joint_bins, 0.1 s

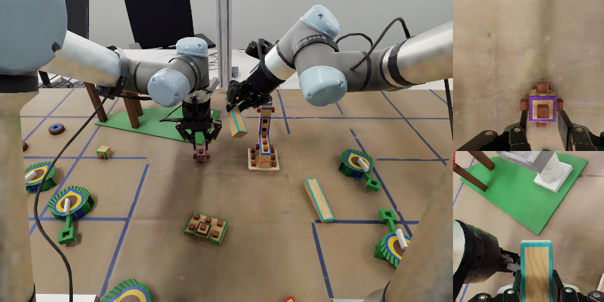R joints 96 -78 113 -146 -59 -6, 554 -42 195, 24 55 -80, 36 -82 -45, 31. L joints -108 -118 -99 -53 91 160, 548 63 59, 0 0 -100, -4 100 0, 34. Camera -67 -31 587, 74 2 -67, 2 -100 -1

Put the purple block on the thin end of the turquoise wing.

128 128 128 128 128 128 1 128 127 128 129 128 128 98
